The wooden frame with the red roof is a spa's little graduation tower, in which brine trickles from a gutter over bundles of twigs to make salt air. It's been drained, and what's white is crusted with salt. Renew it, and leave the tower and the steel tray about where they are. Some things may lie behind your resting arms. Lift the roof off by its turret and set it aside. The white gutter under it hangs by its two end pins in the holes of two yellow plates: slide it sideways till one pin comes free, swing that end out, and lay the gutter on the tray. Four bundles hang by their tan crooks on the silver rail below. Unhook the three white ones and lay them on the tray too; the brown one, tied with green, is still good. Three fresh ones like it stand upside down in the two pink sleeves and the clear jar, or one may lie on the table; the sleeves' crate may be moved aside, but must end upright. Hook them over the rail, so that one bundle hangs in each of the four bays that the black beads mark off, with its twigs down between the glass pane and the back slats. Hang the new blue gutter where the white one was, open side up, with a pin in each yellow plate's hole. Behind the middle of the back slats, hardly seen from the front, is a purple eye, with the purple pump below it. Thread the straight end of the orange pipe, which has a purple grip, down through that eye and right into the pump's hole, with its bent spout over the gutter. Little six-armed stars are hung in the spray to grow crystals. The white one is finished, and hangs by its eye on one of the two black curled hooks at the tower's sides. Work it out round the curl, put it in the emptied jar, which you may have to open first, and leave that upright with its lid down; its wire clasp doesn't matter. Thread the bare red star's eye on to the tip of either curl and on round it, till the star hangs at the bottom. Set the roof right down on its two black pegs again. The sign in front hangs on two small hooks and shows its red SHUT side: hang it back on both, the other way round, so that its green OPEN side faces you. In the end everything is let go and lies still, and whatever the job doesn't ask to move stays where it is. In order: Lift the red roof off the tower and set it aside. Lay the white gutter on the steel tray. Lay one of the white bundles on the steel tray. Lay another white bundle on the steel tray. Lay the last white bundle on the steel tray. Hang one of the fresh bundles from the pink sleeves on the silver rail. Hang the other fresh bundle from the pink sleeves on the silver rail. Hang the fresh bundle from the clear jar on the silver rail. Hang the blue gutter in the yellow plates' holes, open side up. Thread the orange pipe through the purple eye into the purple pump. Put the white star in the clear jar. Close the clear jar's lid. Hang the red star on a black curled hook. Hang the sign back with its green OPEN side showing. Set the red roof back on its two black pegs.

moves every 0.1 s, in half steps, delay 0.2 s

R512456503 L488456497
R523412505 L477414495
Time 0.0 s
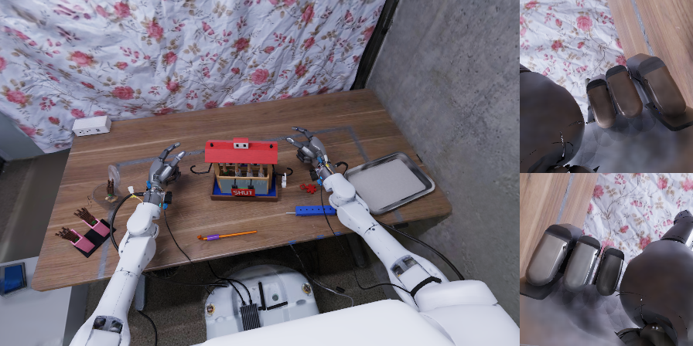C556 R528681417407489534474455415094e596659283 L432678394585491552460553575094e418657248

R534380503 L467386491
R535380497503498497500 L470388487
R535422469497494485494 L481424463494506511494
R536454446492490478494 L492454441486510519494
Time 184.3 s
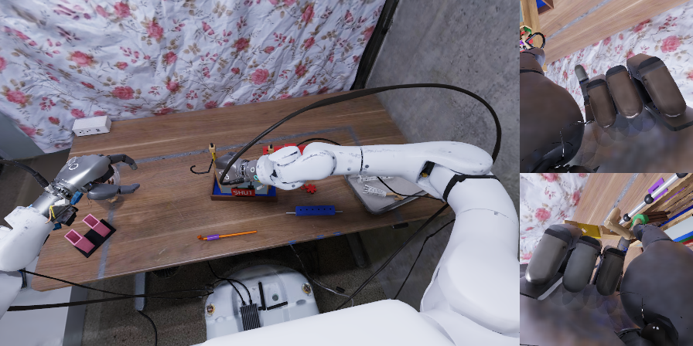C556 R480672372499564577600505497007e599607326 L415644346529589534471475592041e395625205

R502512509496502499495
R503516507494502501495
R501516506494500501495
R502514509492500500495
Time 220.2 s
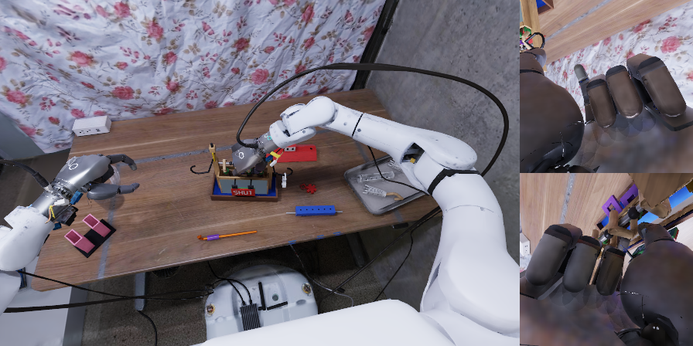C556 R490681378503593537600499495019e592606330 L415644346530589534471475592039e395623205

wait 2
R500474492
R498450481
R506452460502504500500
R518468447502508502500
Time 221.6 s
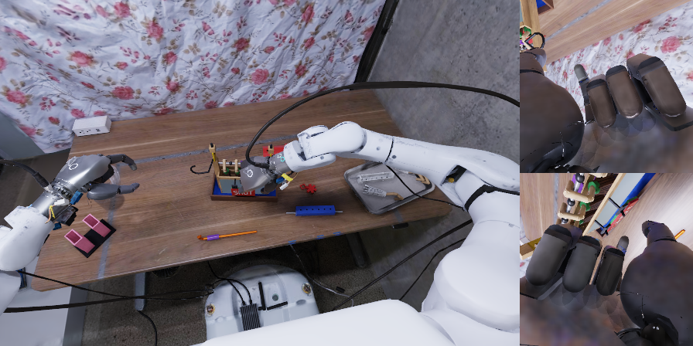C556 R498675355505594534598502479027e613607317 L415644346530589534471475592039e395623205

R541524443493526505505
R547526451492532507500
R550530460492536507506
R548532467490536506505
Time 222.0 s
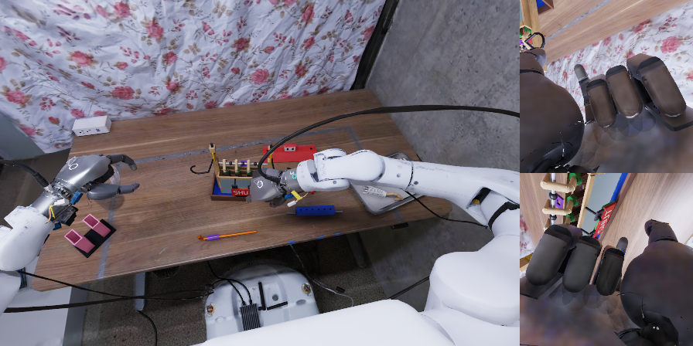C556 R507678345508595529591505460032e623608307 L415644346530589534471475592039e395623205

R546534477490536508507
R544532485490536508505
R542534493490536506506
R539532500492536507505
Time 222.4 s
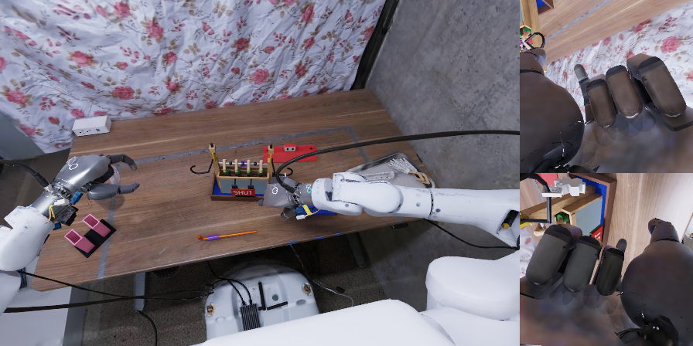C556 R516684343509597522577507436040e630608297 L415644346530589534471475592039e395623205

R538532506492536509507
R537532508490536508505
R538532514490536508505
R535530518492536509500
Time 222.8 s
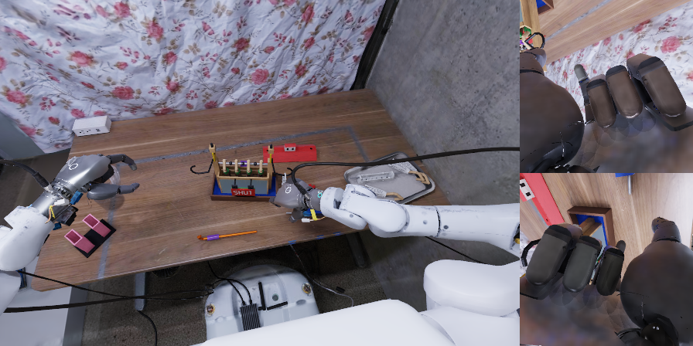C556 R524689345508599514557507418047e632608292 L415644346530589534471475592039e395623205

R536530522492536507500
R536532522492536507500
R531528525494534507500e495528493
R526524522495528505500e495528493
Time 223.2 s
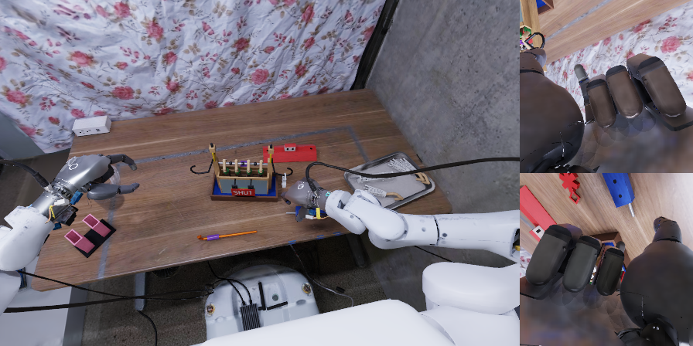C556 R531694349505600507533505406050e632611291 L415644346530589534471475592039e395623205

R521518519495522505500
R512510511497512503500
R510506512500510502500
R510508512500512502500
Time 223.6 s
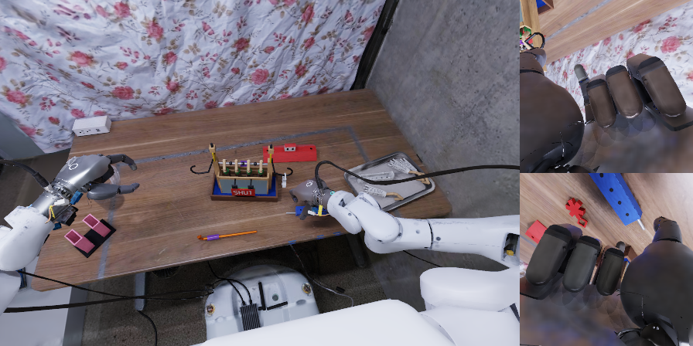C556 R536698352503600503518502402050e631615291 L415644346530589534471475592039e395623205

R512510513500512502500
R510508512499512504500
R510508512499512504500
R510506512500510502500
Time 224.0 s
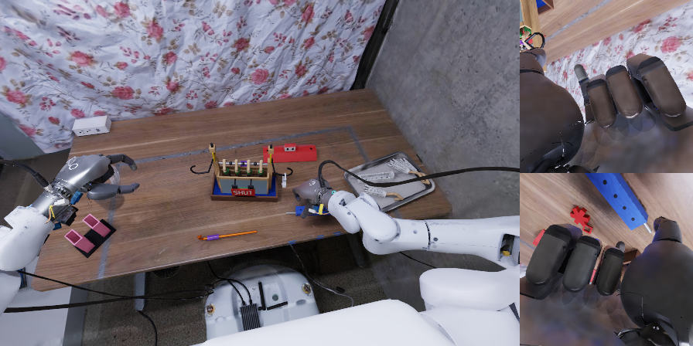C556 R538700354501600501510501401050e631616291 L415644346530589534471475592039e395623205

R508506510498508502500
R504502509
R502500509
R501498506
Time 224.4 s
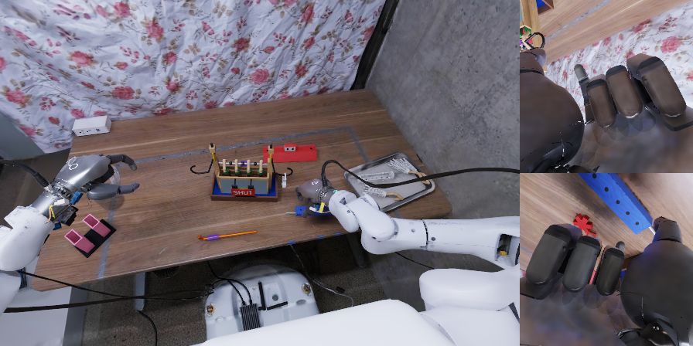C556 R539701355500600499505499400050e630617291 L415644346530589534471475592039e395623205

R499500504
Re499508496
hold
hold
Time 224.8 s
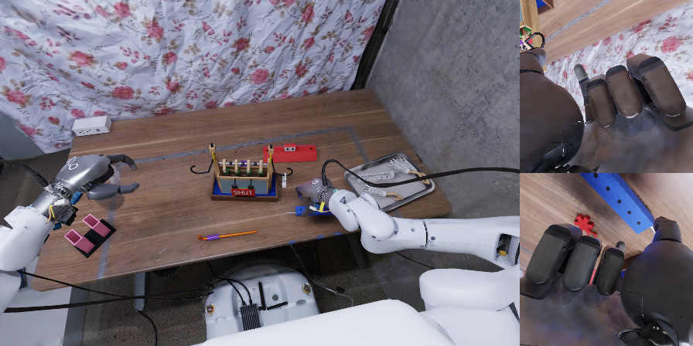C556 R539701356500600500505500400050e630617291 L415644346530589534471475592039e395623205

hold
hold
hold
hold
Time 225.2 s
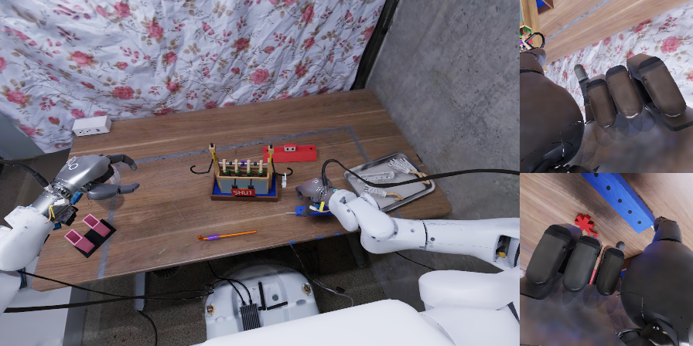C556 R539701356500600500505500400050e630618290 L415644346530589534471475592039e395623205

hold
R500520500
R498536502
R498542498
R499526496
R500520498
R500520500
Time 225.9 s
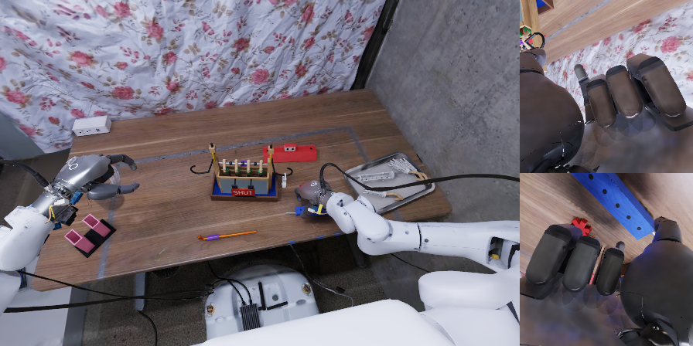C556 R539707356500600500504500400050e629621290 L415644346530589534471475592039e395623205

R500522498
R498520498
R498518498
R498518498
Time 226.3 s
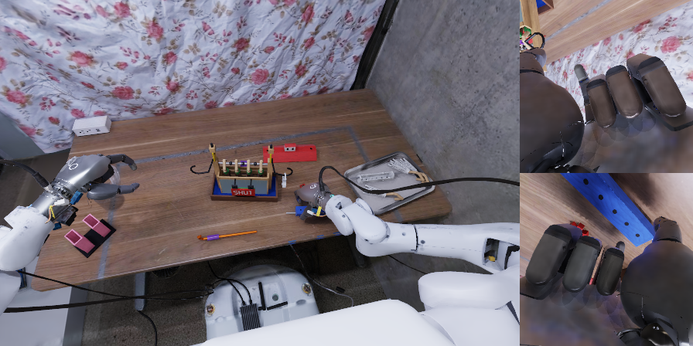C556 R539710357500600500504500400050e628623290 L415644346530589534471475592039e395623205

R500518498e496518491
R500512498e498516489
R500506498
hold
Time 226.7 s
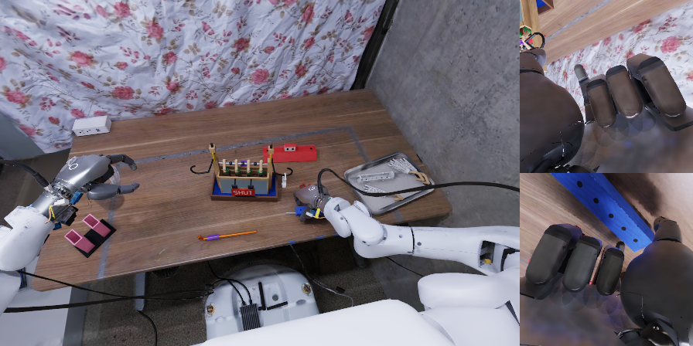C556 R538713357500600500505500400050e628625289 L415644346530589534471475592039e395623205

hold
hold
hold
R500500500500500500460
R500500500500500500460
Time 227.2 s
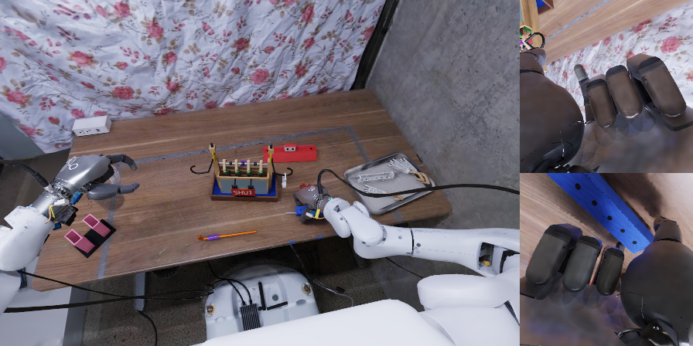C556 R538713357500600500505500400050e627626289 L415644346530589534471475592039e395623205

R500500500500500500475
R500502500500500500477
R500502500500500500477
R500500498500500500477
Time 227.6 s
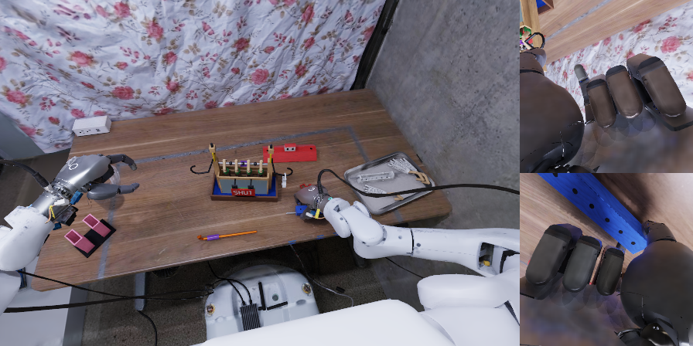C556 R538713357500600500505500400026e628625289 L415644346530589534471475592039e394623205

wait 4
R500472500 L518494500499506487500
R500442500 L539490500497512477500
R498438508 L531496500496512483500
R494432511504500509490 L531498500496512483506
R493428505502500519490 L535494501496512479506
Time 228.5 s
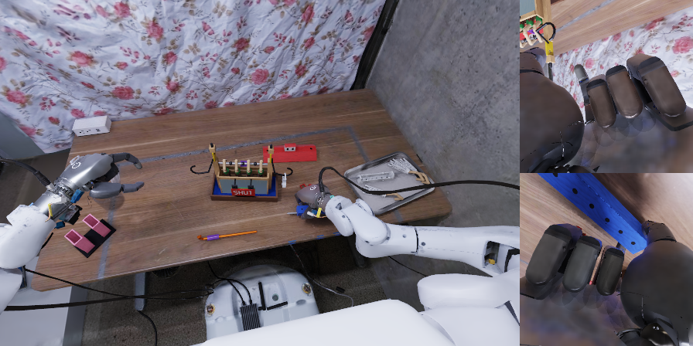C556 R539706356500600499505499400026e630621289 L421643346542586530474479594039e394622207

R493428513504500517490 L533498501498510481500
R493426513506500522490e525434479 L535498499496512479500
R486424507506500530490 L543492501495516474500
R496440511508500520490 L532498503496512483500
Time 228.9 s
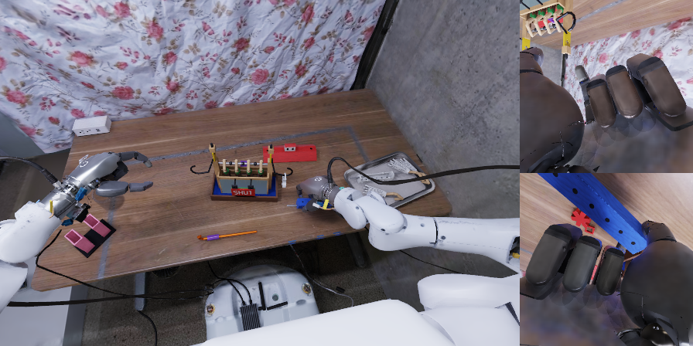C556 R536695355485599497504498400026e633612286 L428641345558578525479485597043e392622212

R491438502502502527490e518498424 L533500501496512483506
R488426499502502537490e521520404 L543494499497514475506e502522529
R492432500501502533490e516534407 L533498501498510483500e504524521
R493424503500504537490e513560394 L535496501496510481500
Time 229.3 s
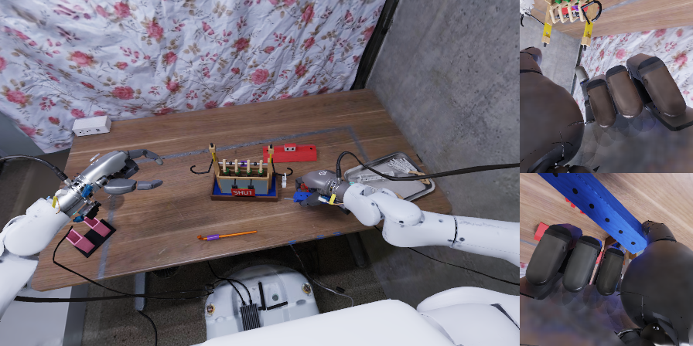C556 R533685356472596500505501400026e636611276 L436639345571568517486490599048e391623217

R495422505502506539490e504572398 L543488501498514473500
R501448506500506527490 L533498501498512481500
R489454502501504525490 L532498503496512481500
R473442500501504533490 L542490503497514475500
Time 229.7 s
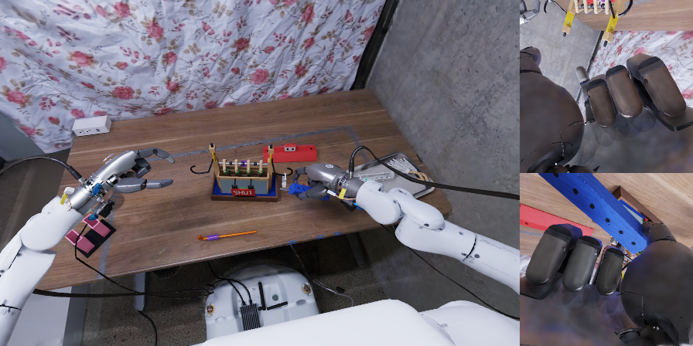C556 R530672355451587501503502400026e637620262 L443638345582557509493494600049e392628222

R479456502501502525490e488540471 L535496501498510481500
R475458501501502523490e485540476 L535494501498510481500
R461446500501502531490 L541490501497514475500
R465454499503500525490 L535496499496512479500
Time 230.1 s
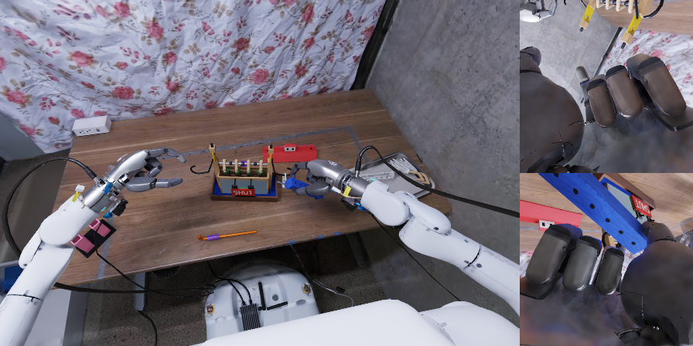C556 R526664355436577501501502400026e635627256 L450635345590544502500496600049e394633227

R462456496503500525490 L516500501498506491500
R452450494501502531490
R459458493502500527490
R453460492503500525490
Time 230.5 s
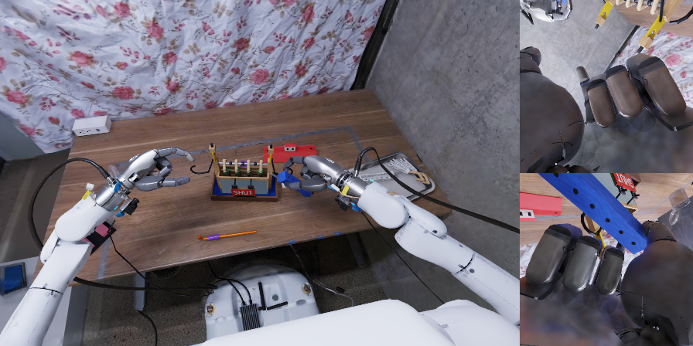C556 R518655354422562503499503400026e632634254 L454635345593536496505497600049e396637230

R446458493502502529490
R449462491500500527490
R443462488500498527490e461550500
R437458488502500529490e453556502
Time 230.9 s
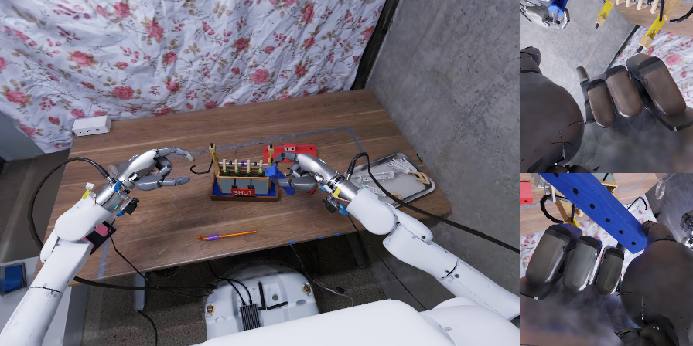C556 R509648352412547504498504400026e627641253 L454635345593536496505497600049e396637230

R439460489500500529490
R439466489500500527490
R435466490502500527490
R431466487500498529490
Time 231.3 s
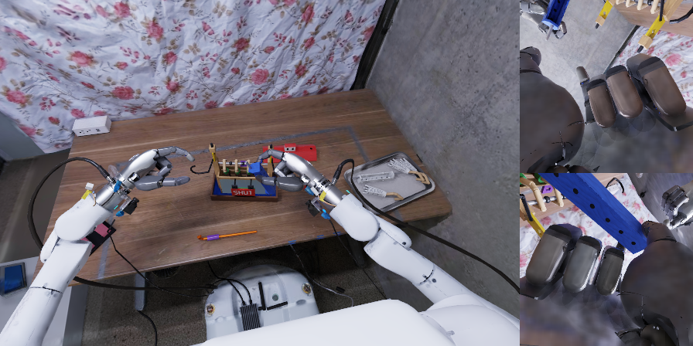C556 R497641350405530505497504400026e619650253 L454635345593536496505497600049e396637230

R431466487500498529490
R429468489500500527490
R431470487501500525490e426544500
R453478490500498518490e447530497
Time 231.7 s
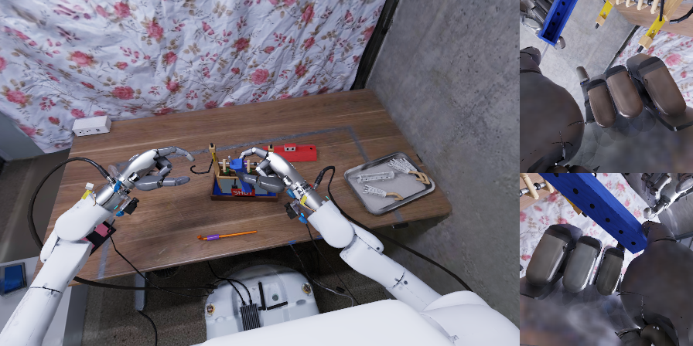C556 R484635348401512505495504400026e608658254 L454635345593536496505497600049e396637230

R464482494499500516490
R466484497501502515490
R465484492501500513490
R470486496500498510490
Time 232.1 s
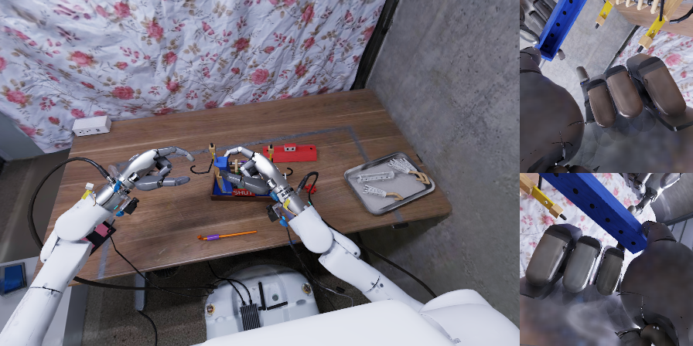C556 R476631346400500505495504400026e599664254 L454635345593536496505497600049e396637230

R476486497500498508490
R482488498501500506490
R484490499501500506490
R484490499501500506490
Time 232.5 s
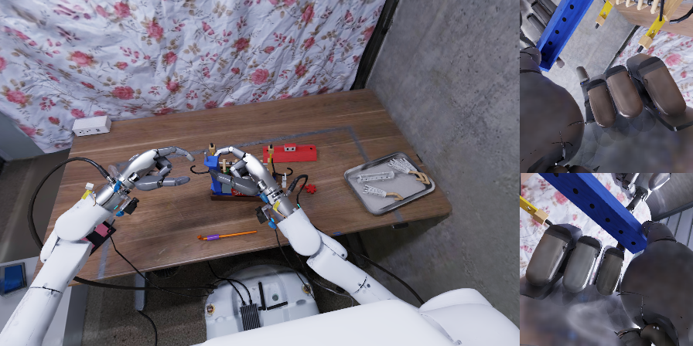C556 R471629345400495505495503400026e594666255 L454635345593536496505497600049e396637230

R484490499501500506490
R484490499501500506490
R490494500
R496496501
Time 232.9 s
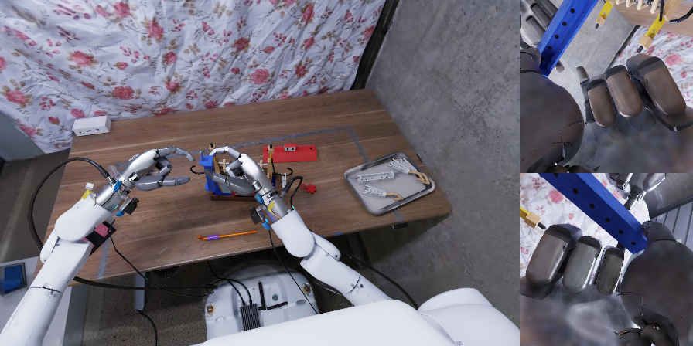C556 R468628345401491505495503400026e591667255 L454635345593536496505497600049e396637230

R500496502
R500494502
R500494502
hold
hold
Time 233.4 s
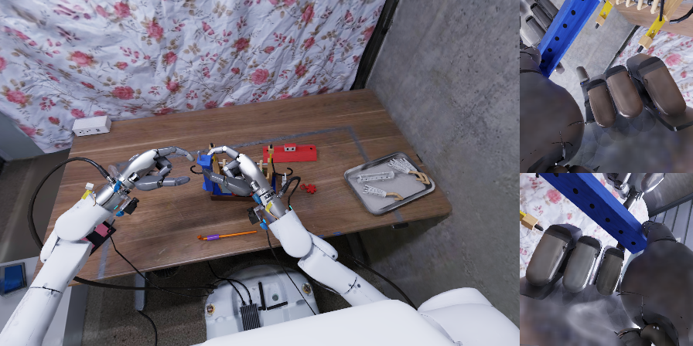C556 R468628345401490505495503400026e590667255 L454635345593536496505497600049e396637230

hold
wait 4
L516510503504496499500
L530518504508494500500
L535520501506494499500
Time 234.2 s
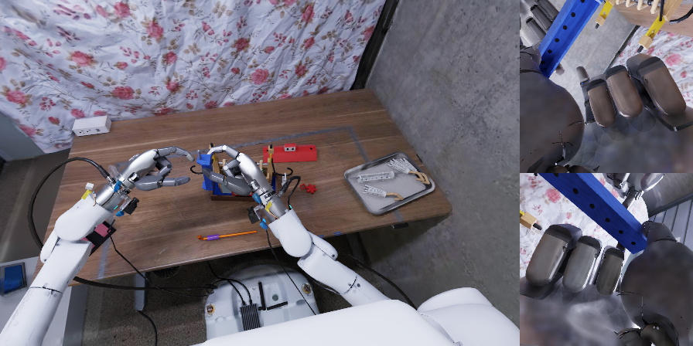C556 R468628345401490505495503400026e590667255 L455635346593536498504495600049e397638230

L527514500
L521510498500498498500
L518510500
L516510499
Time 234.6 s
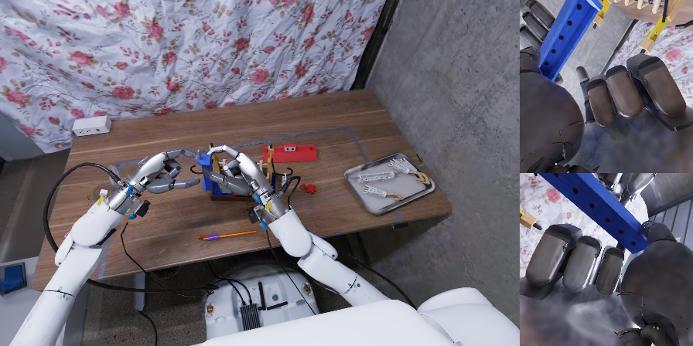C556 R468628345401490505495503400026e590667255 L460638347593536502501492600049e399641229

L516508499
L516506499
L516506499
L513506499
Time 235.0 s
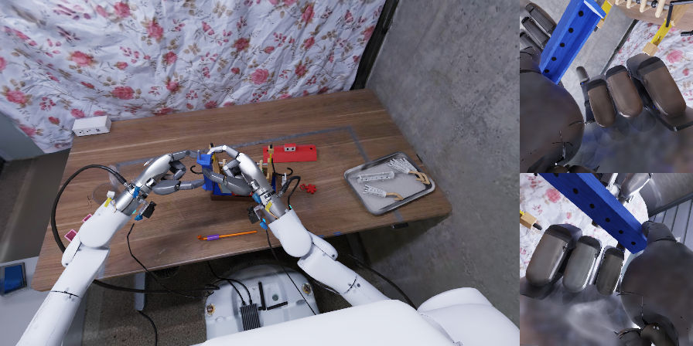C556 R468628345401490505495503400026e590667256 L463640347593536502501492600049e400643229

L507504497
L502502498
hold
hold
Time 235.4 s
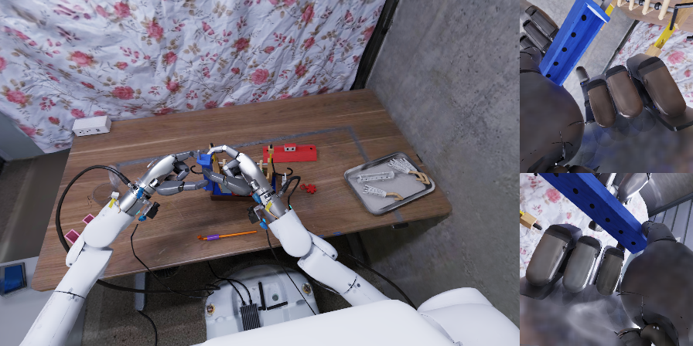C556 R468628345401490505495503400026e590667256 L465640346594535502501492600049e401643229

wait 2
L502502500500500500460
L502502500500500500460
L500502500500500500476
L500502500500500500476
L500502500500500500476
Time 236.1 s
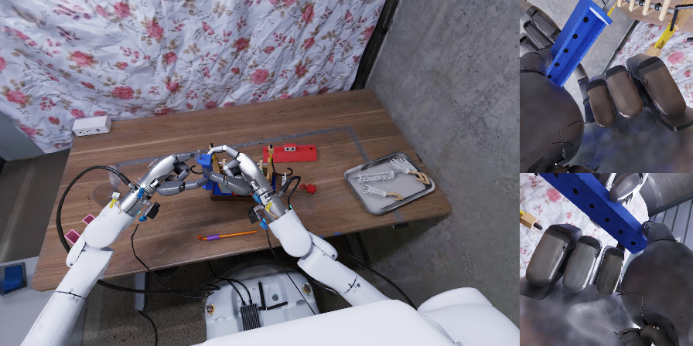C556 R468628345401490505495503400026e590667256 L465640346594535502501492600027e401643229

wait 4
R500500498500500500506
hold
hold
hold
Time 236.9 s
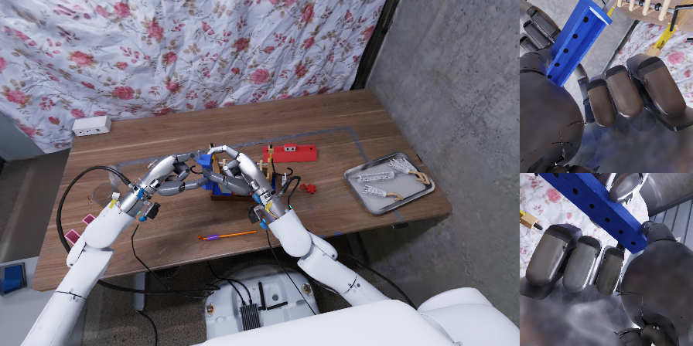C556 R468628345401490505495503400026e590667256 L465640346594535502501492600027e401643229

hold
R500500500502500500514
R500500500502500500514
R500500500500500500507
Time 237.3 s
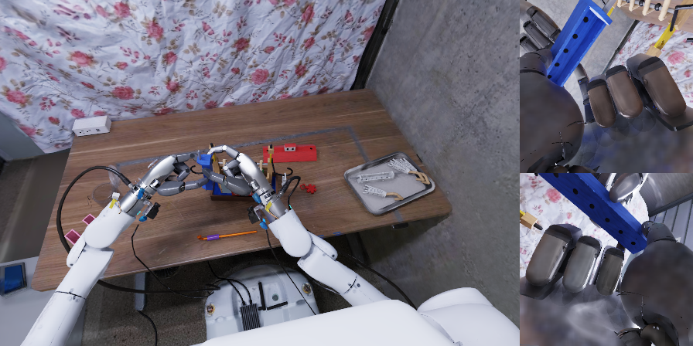C556 R468628345401490505495503400028e590667256 L465640346594535502501492600027e401643229

hold
hold
hold
R498502500500500500519
R498502500500500500519
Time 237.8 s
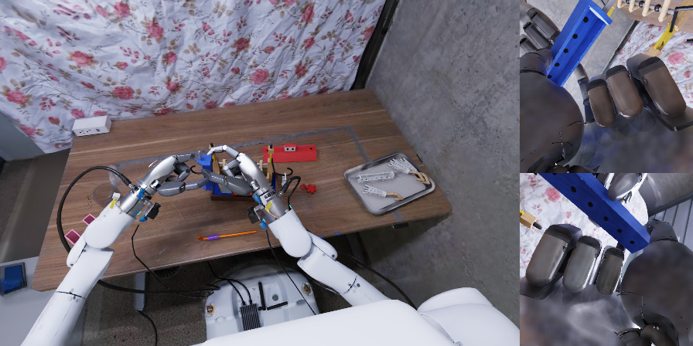C556 R468628345401490505495504400034e590667255 L465641346593535502501492600027e401643229

R500502500500500500509
hold
hold
hold
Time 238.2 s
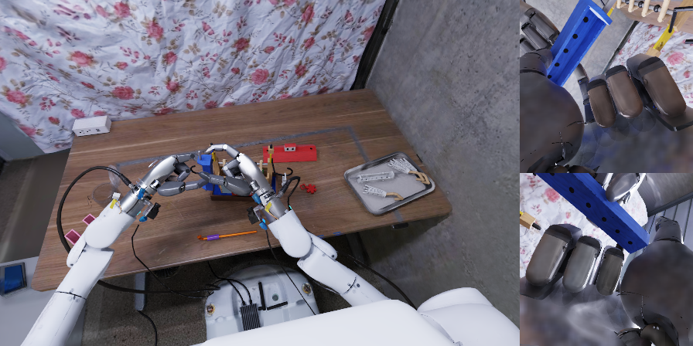C556 R468627344401490505495504400052e590667255 L465641346593535502501492600027e401643229

hold
R516504501
R529504500
R533506501
R527504498
R521504498
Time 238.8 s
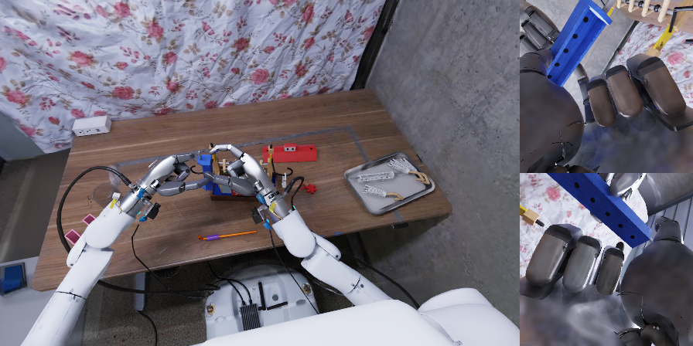C556 R472628345401489505495504400052e592666254 L465641346594535502501492600027e401643229

R517502498
R516502499
R516502499
R516502499
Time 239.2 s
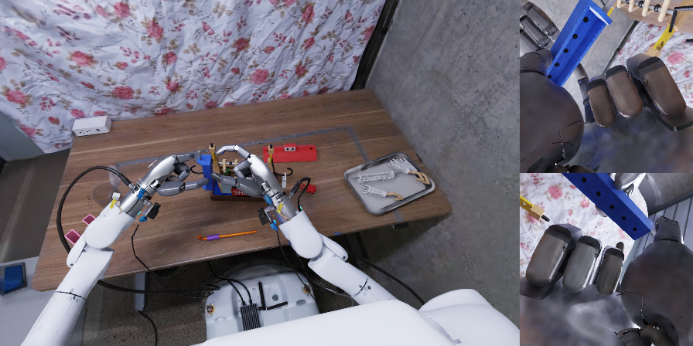C556 R475628344401490505495504400052e596665253 L465641346594535502501492600027e401643229

R513502499
R506502499
hold
hold
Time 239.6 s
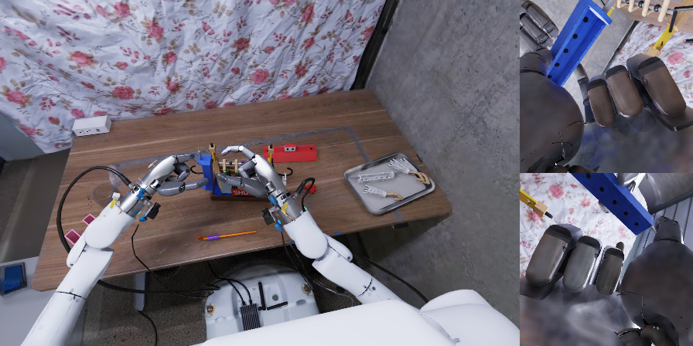C556 R478629345401490505495504400052e598664252 L465641346594535502501492600027e401643229

hold
R512518492510500490496 L490506506501502516490
R523534487523498480500 L479512512501502531490
R531548490526498475494 L471510518504502538490
R530552492526498473495 L474510517504502540490
R531550490528498475493 L480512518504502540490
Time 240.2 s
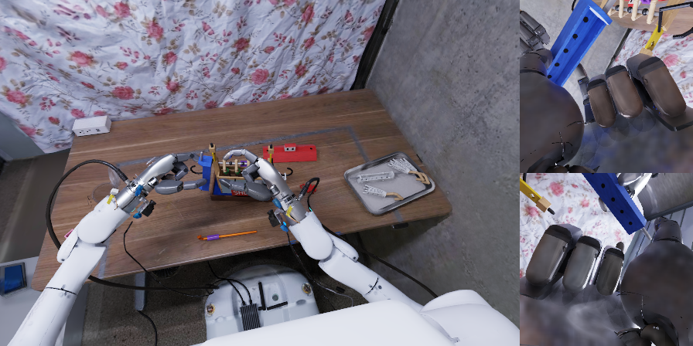C556 R481633342400500503497517402048e603661253 L462643348586551501504492600027e398639231

R531548490528500475495 L484510519504502538490
R532550493526500475494 L490508518502502537490
R533548491526498475500 L496508520502502539490
R533548491526498475500 L506510522504504540490
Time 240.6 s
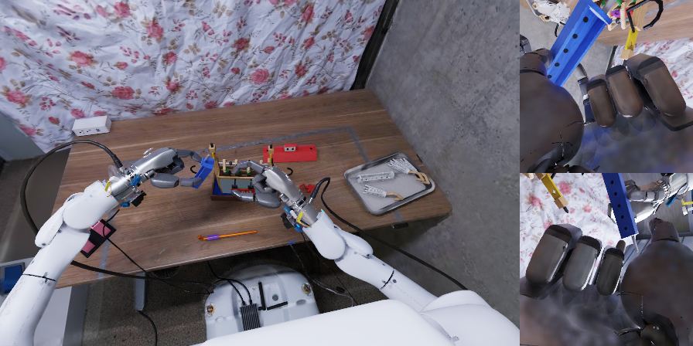C556 R487642339401517503503537407038e612656255 L458647351569572501507492599027e393632235

R533546491528500475500e525478497 L511510523504504538490
R531546490527500477500e524480495 L520508523502504537490
R532544493525500477500 L527508524502504537490
R521528498514500485500 L537506526505504536490
